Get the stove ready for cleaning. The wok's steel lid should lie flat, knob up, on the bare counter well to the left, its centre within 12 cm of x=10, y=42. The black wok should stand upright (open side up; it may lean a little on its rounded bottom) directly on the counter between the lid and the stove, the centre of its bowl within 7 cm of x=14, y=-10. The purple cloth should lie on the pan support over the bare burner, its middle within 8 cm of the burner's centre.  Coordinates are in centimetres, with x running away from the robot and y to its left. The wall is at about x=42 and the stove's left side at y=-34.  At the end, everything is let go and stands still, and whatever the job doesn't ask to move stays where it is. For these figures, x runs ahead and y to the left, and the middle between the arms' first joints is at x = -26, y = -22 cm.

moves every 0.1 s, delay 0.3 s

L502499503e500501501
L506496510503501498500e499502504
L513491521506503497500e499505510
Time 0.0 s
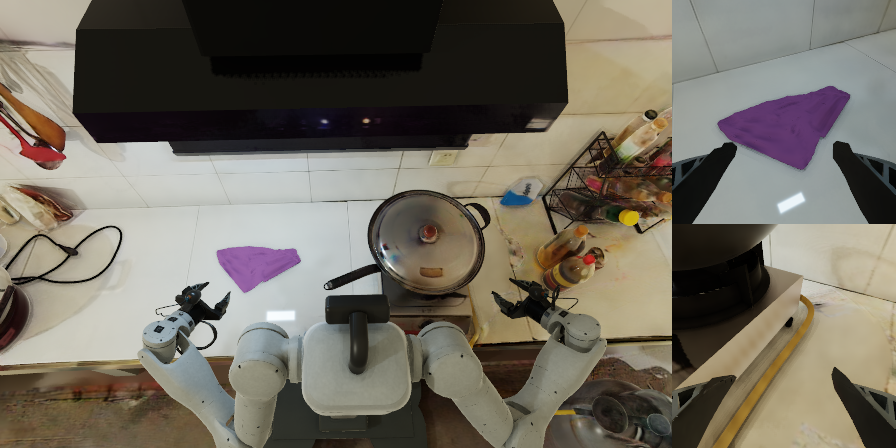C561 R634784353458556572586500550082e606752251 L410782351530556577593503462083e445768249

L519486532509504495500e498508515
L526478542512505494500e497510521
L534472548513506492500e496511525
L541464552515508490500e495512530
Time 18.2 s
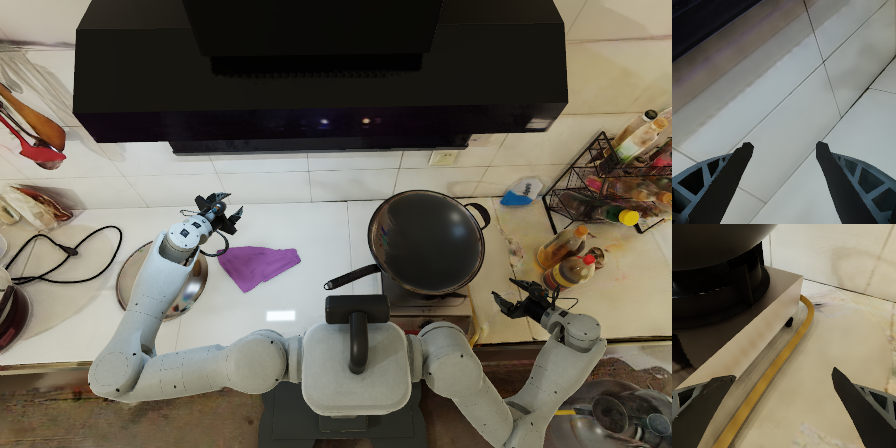C561 R634784353458556572586500550082e606752251 L442743413547548574553552433056e391708288

L610499476506544523500e519478565
L599506467506542523500e525481561
L587512461506540522500e529483557
L575514459507538521500e532486551
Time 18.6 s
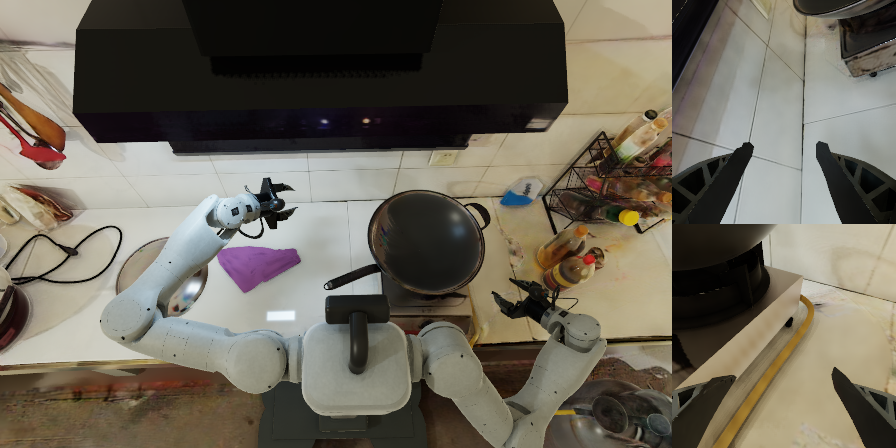C561 R634784353458556572586500550082e606752251 L486742404566563542486565425056e397700312

L563515460507535520500e534488546
L553515462507531518500e534490540
L543513467507527516500e533492533
L534511471506523513500e530494527
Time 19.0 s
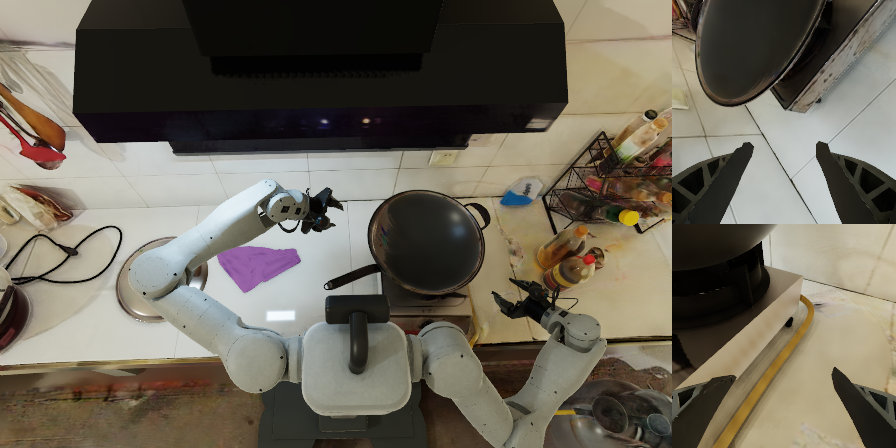C561 R634784353458556572586500550082e606752251 L511747390561577519439560449056e407695329

L526509477505519510500e525495520
L519507483504514508500e519497514
L511504490503508505500e512498509
L506501495501503501500e505499503
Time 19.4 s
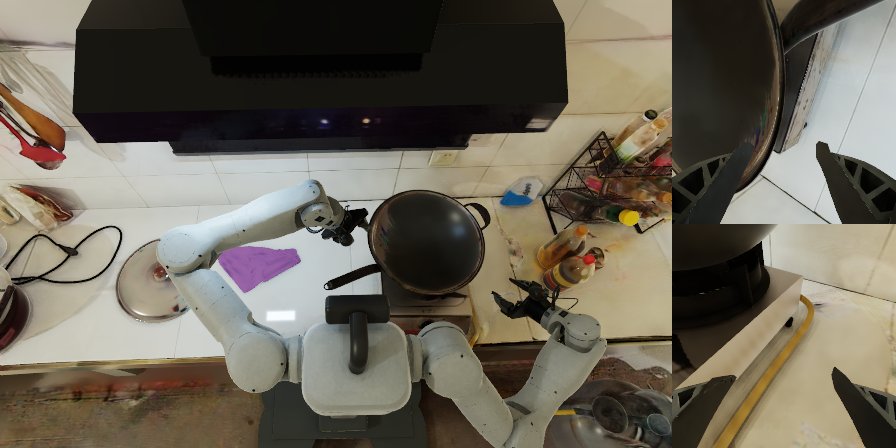C561 R634784353458556572586500550082e606752251 L525752378548587509415549480056e419692340

L502500498
hold
hold
hold
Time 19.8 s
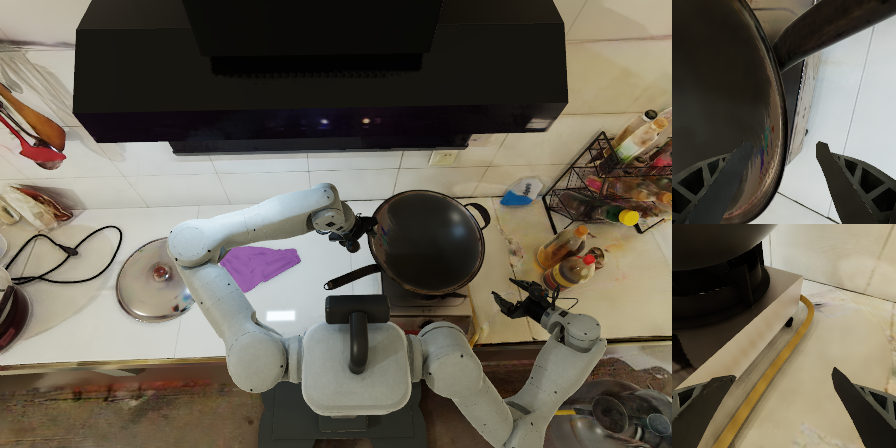C561 R634784353458556572586500550082e606752252 L526753376546588508413547485056e422691343

R498499505500499501500e503500504
R492496520501495502500e512498515
R485491538502490504500e523494529
R481487550502487504500e531487541
R483483554501487503500e534479548
R490479553500488500500e533470551
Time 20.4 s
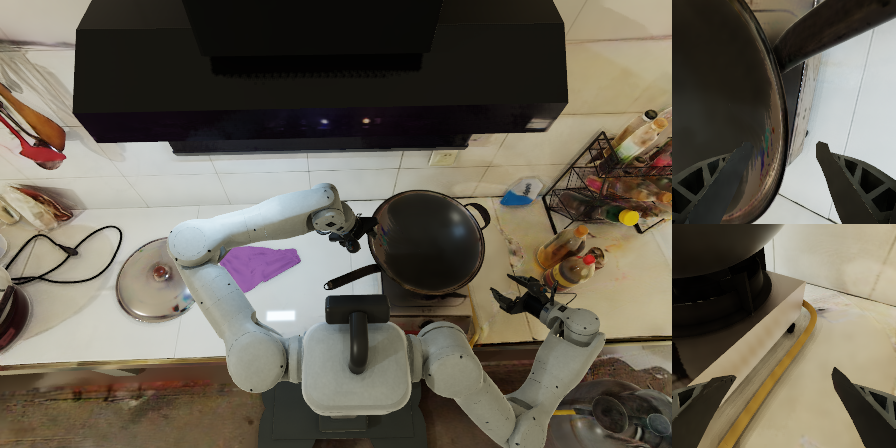C561 R631781364449552568581503558082e613749260 L527753376546588508413547485056e422691343

R502475548498491497500e531461550
R515471541497495495500e526455545
R525468532497499493500e519453536
R531468522498502491500e513456526
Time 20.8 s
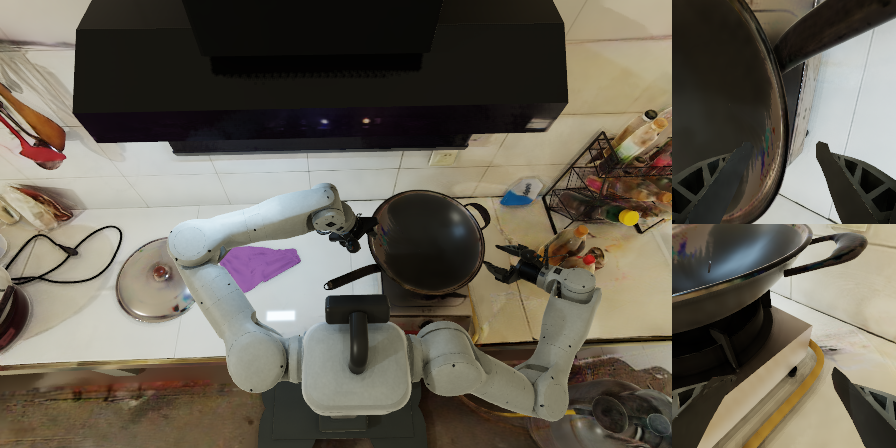C561 R627773382439552560572503570082e623739275 L527753376546588508413547485056e422691343

R530472514499503492500e508464517
R521482507499502495500e504477510
R510494502e501491505
R502499500
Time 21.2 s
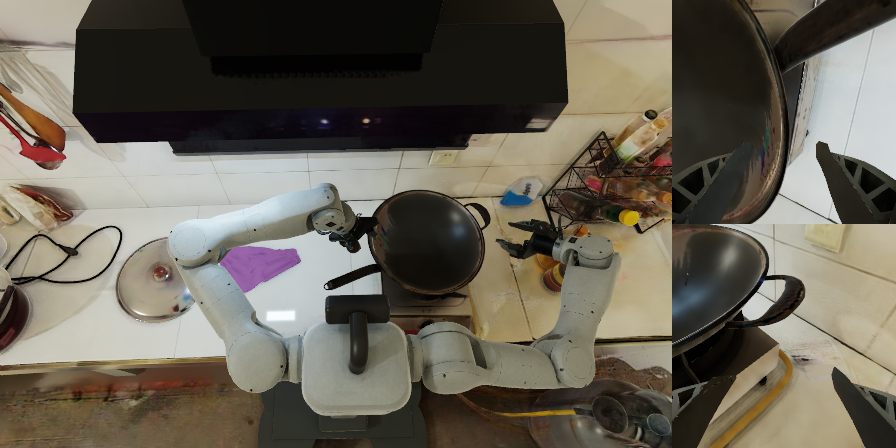C561 R638760392445560559572498569082e630724287 L527753376546588508413547485056e422691343

hold
hold
hold
R499498502e500499500
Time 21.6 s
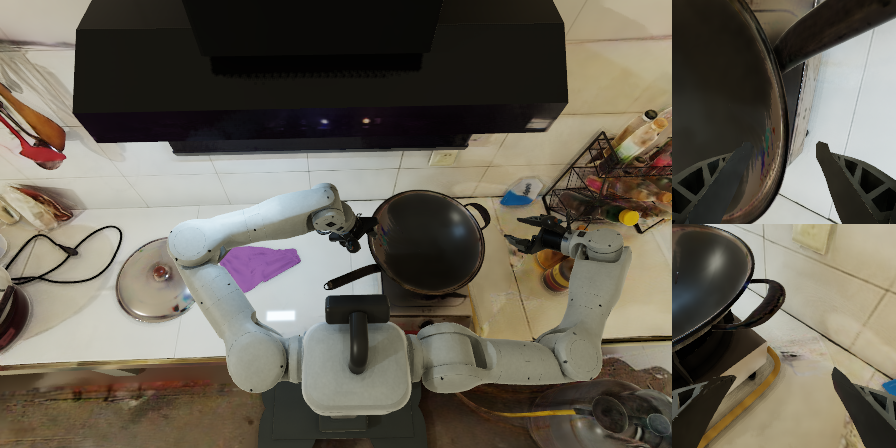C561 R641759393447561559573497569082e631719289 L527753376546588508413547485056e422691343

R494491508501501501500e501495501
R488482515502501501500e501489502
R480474521503500500500e502483504
R474469524503501501500e502478504
R469468524502502501500e501474504
R466471522500502501500e500470504
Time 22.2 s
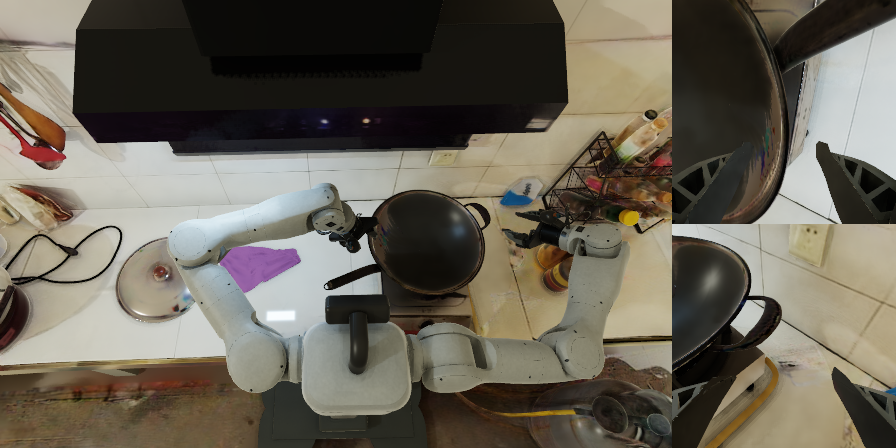C561 R635750400447558562574496567082e632714290 L527753376546588508413547485056e422691343

R463475519498503502500e499466504
R465479514495506503500e497460501
R470485507492508502500e495458498
R474495500490509501500e493460496
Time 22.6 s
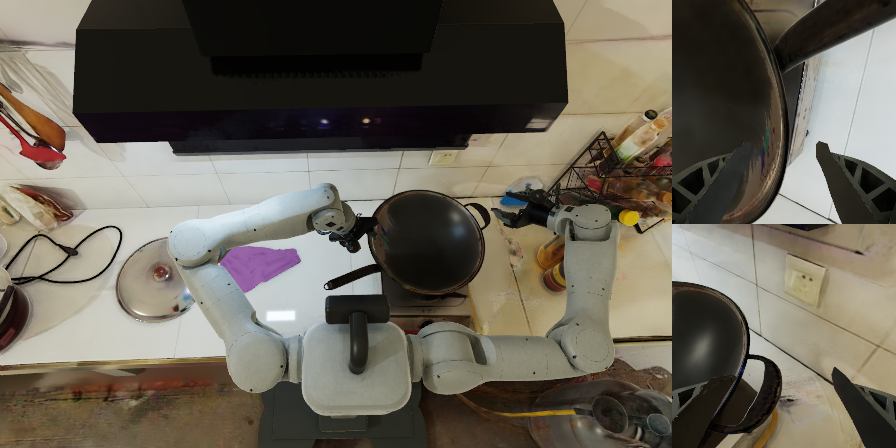C561 R623740409447556564577498564082e632705291 L527753376546588508413547485056e422691343

R480506493488511500500e491462494
R487513484486512499500e490463491
R494518477484514499500e488464490
R501522471483515499500e487467489
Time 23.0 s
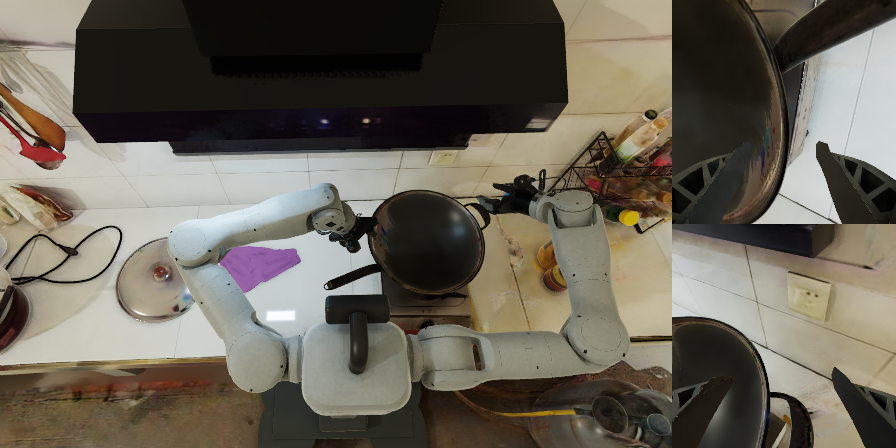C561 R613736411455562564585509551082e629689290 L527753376546588508413547485056e422691343

R505523465483515498500e486470488
R509523462483514498500e486473487
R509521461485513498500e486476488
R510518463487512498500e487480488
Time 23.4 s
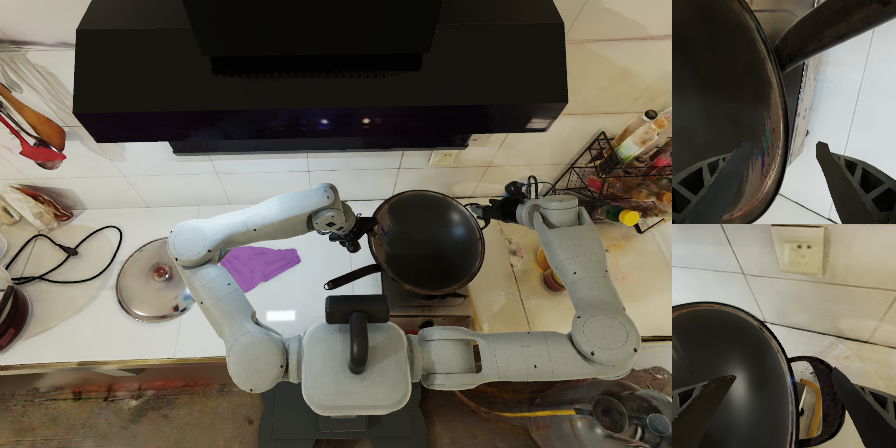C561 R613745398470578554595520525082e623675285 L527753376547588508413547485056e422691343

R508515467489510499500e490485490
R507510475492508499500e492489493
R504506484495504499500e495494495
R501502493e498498498
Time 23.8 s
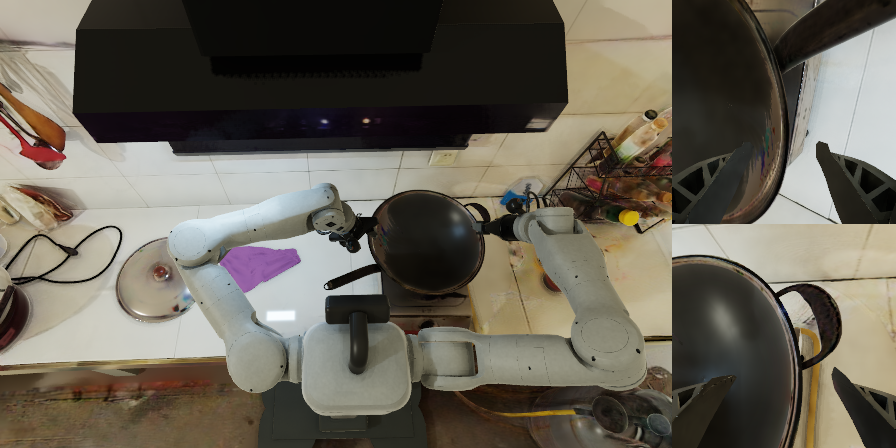C561 R616751385478586545597521507082e619668282 L527753376547588508413547485056e422691343

R500501498
hold
hold
hold
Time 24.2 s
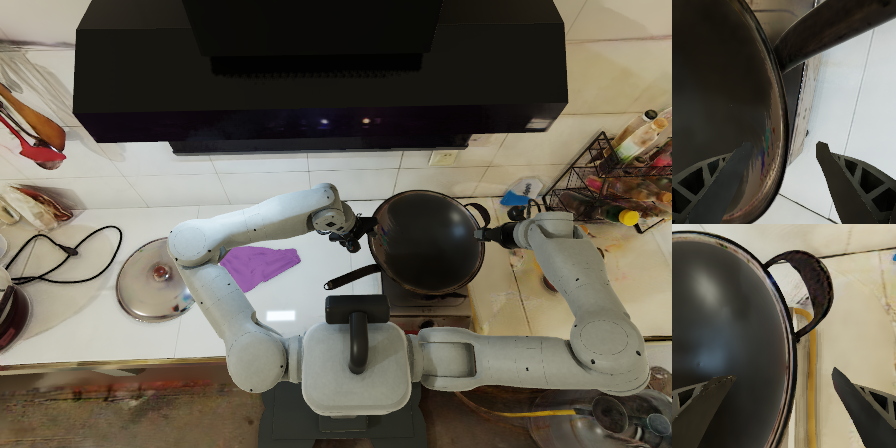C561 R616753382480588542598521503082e618666280 L527753376547588508413547485056e422691343

R500505502500501500479 L503505500
R500510504500501500479 L507510501
R498513505499500500488 L508514501
R498510505e499498512 L506512501
R499510506500500501491e498497512 L506512501
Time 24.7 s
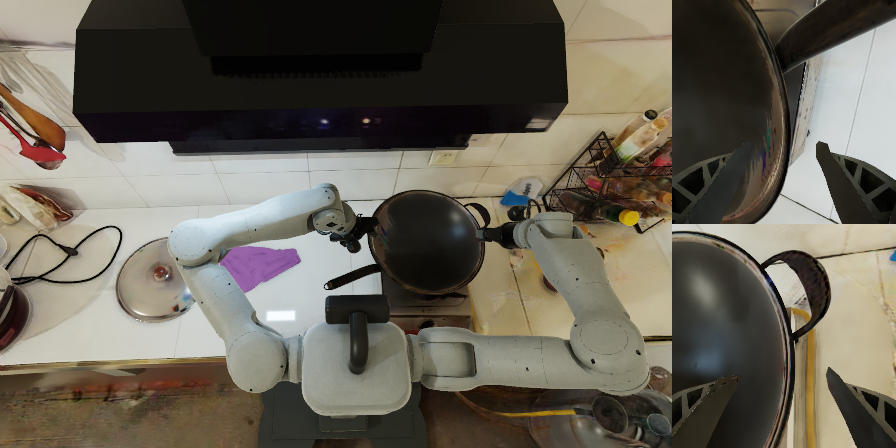C561 R616754382481589542598521502063e618666281 L528754376547588508413547485056e423692343

R500512506500500500491 L507513501
R498513506500500500494 L507515500
R497513507 L507515501
R498513507 L507515501
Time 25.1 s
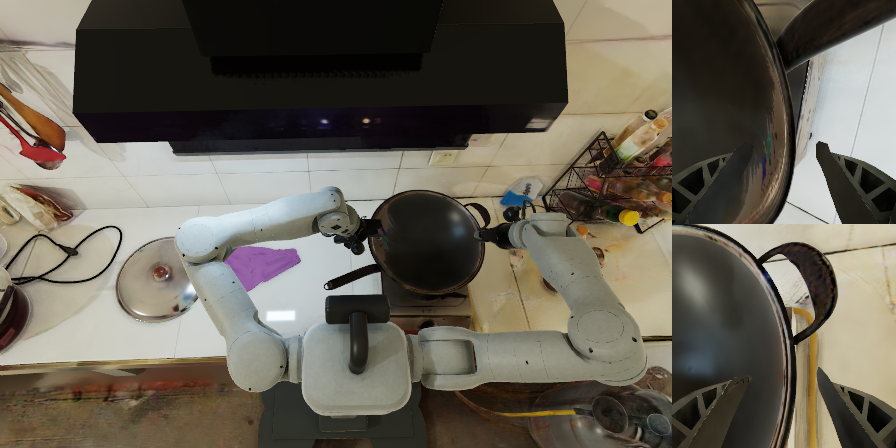C561 R616760385480589542598521502053e619667286 L531759377547588508413547485056e426693346

R498510506 L505513500
R498509505 L504511500
R498509505 L504510501
R499508504 L504509501
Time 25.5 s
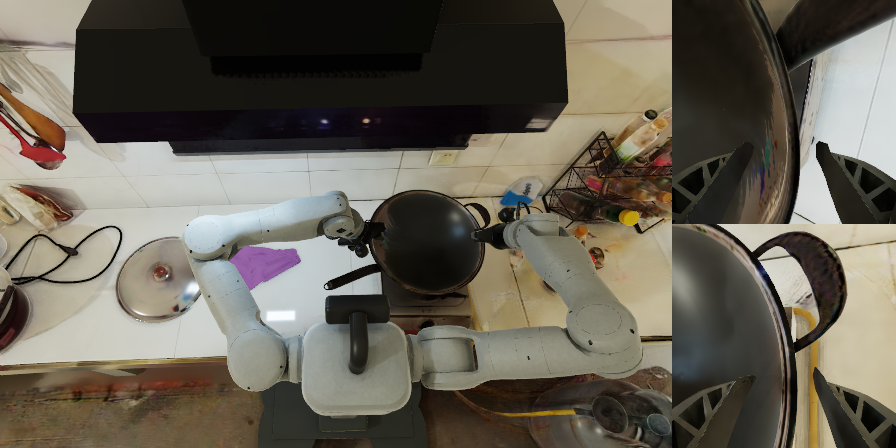C561 R615764386480589542598521502052e621669288 L533764377547588508413547485056e428695347

R499505504 L503508500
R500502503500500500460 L502505500500500500460
R500501502500500500460 L500503500500500500460
R501500501500500500462 L500501500500500500460
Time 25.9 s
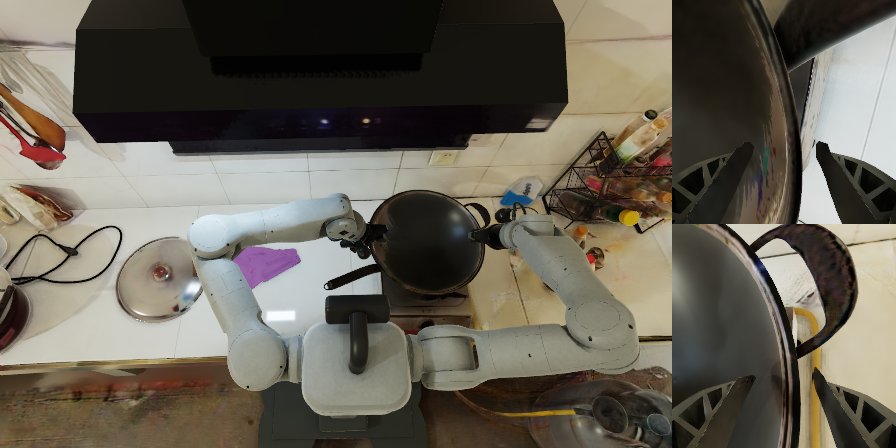C561 R614767388480589542598521502052e622671290 L535767377547588508413547485056e430696348

R502501500500500499480 L499501500500500500477
R502501500500500500480 L500501500500500500486
R502501500500500500480 L500501500500500500486
L500501500500500500486
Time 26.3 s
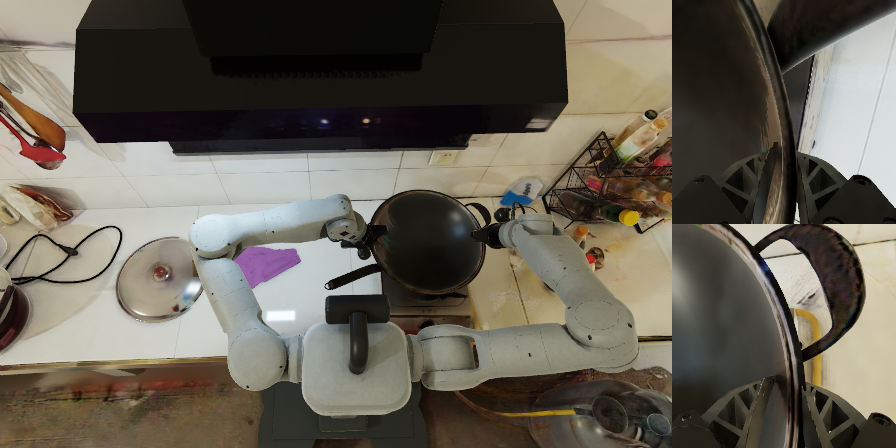C561 R614767388480589542598521502021e622671290 L535767377546588508413547485014e430697348

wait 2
R501490500 L499490500
R500480500 L499480499
R488469504 L487470502
R477464507 L476466506
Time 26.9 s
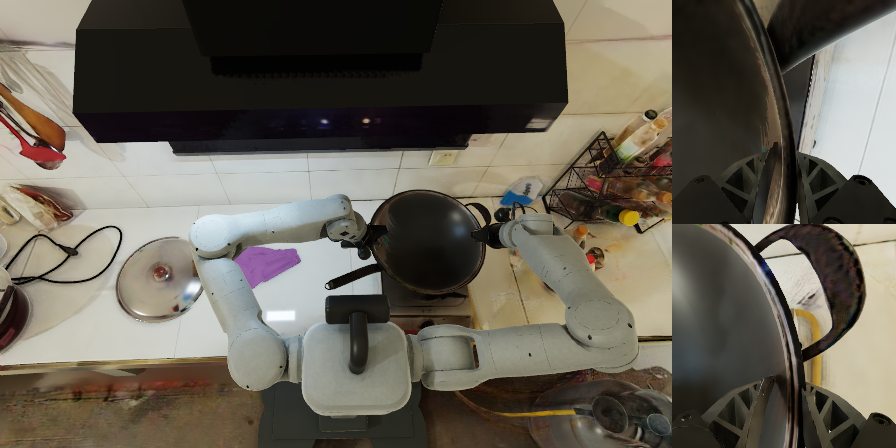C561 R614766387479589540598522502021e621670290 L535766376546588507413547485014e429696347

R467465508503499499490 L466466507
R463467508503499499490e479474500 L462468506
R468473507e480476502 L467474505
R476479506 L475479505
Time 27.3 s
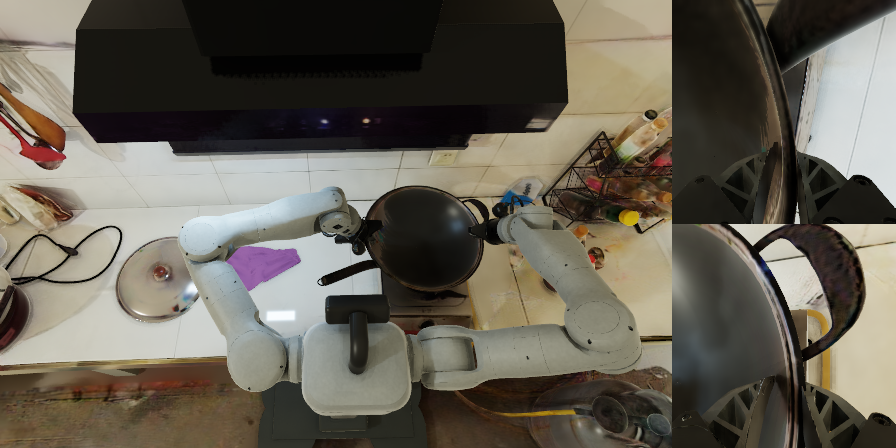C561 R604755388479589540597522501021e617664289 L525755377546588507413547486014e423693343

R488488504 L487488503
R496492504 L495492503
R500495503 L499495502
R500495503 L499495502
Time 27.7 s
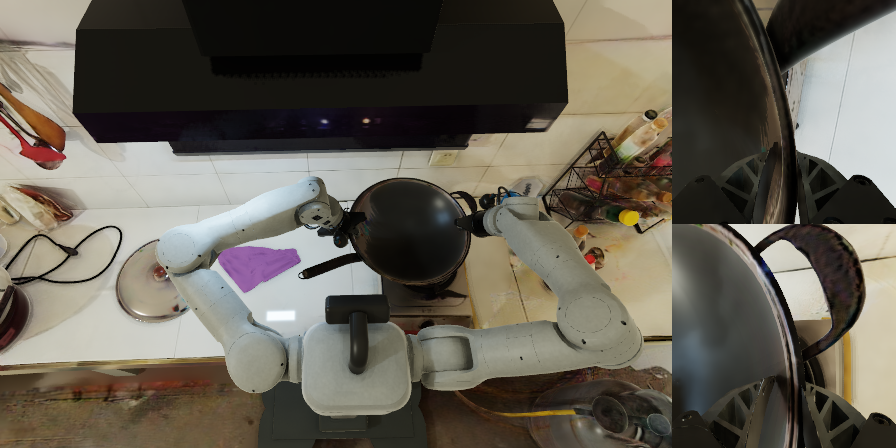C561 R596749389479589541598522502021e612659289 L517750378546588507413547486014e417691339

R500496503 L499495502
R500497503 L499496502
R501498502 L499497502
R501499501 L500498501
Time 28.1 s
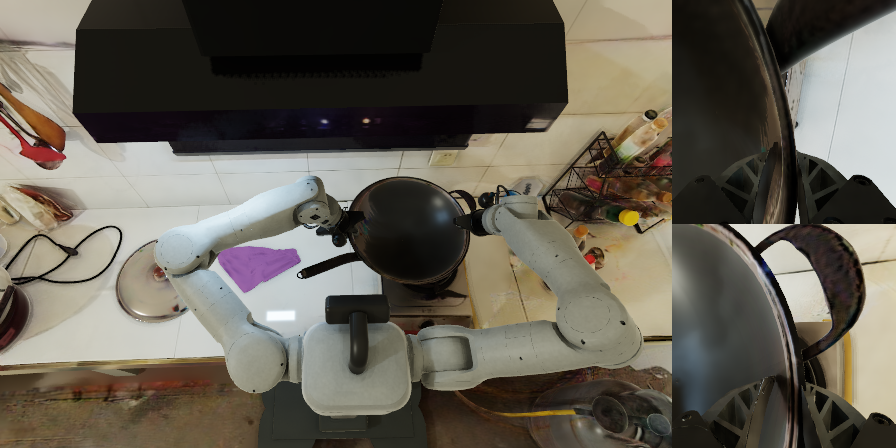C561 R596749390479589541598521503021e612658289 L517749379546588507413547486014e416691338

L500498501
hold
hold
hold
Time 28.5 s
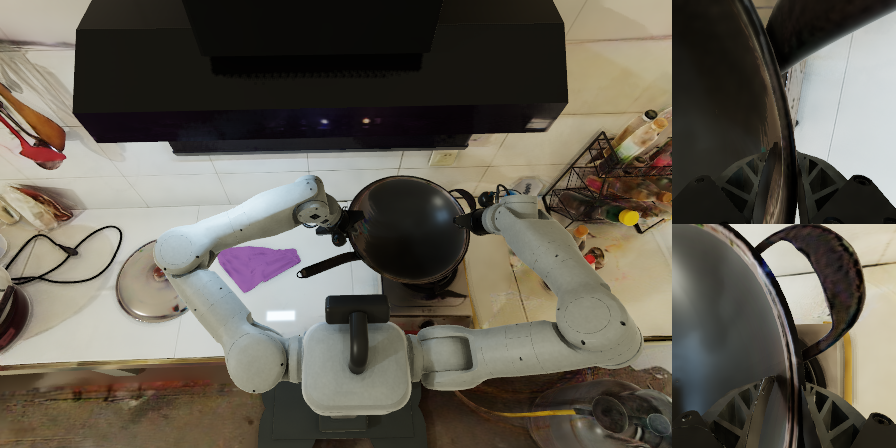C561 R596748390479588542598521503021e612658290 L517749379546588508413547486014e416691337

R495502501 L495501498500499500490
R490504501500498500490 L489503496500497500490
R486506501500497499490 L486505495
R489506500 L489505496499498500490
R489506500499498500490 L489506496499498501490
R488507500499497500490 L488507495500497501490
R485507500499497500490 L486507494
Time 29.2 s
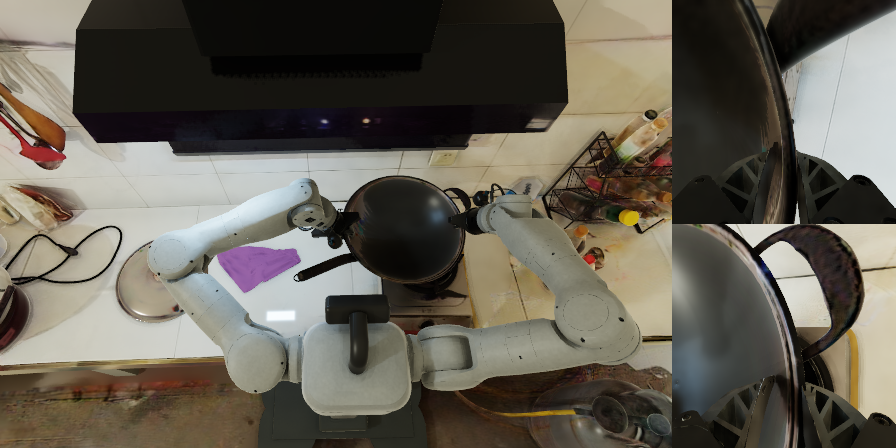C561 R591749391479588542598521505021e611658291 L513749377547588509414547483014e413692335

R485507500499497500490e496497508 L485507494500497500490
R485507500 L486507494
R486507499499497500490 L486507494499497500490
R489506499 L489506495
